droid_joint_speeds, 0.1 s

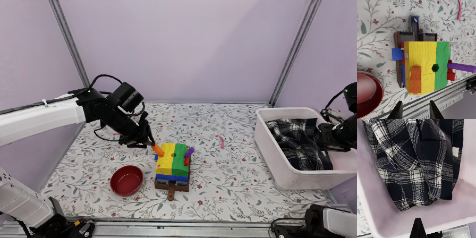R joints -13 60 71 -83 0 0, 189 -441 233, 33 -8 -94, -22 -98 0, 0. L joints -44 85 76 -54 13 -46, 227 125 198, 18 -47 -87, -8 -88 46, 34. Camera -172 9 649, 77 2 -64, 2 -100 -1

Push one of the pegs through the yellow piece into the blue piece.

[0.05, 0.05, -0.10, -0.02, 0.01, -0.01, 1.00, 0.00, 0.00, 0.00, 0.00, 0.00, 0.00, 0.64]
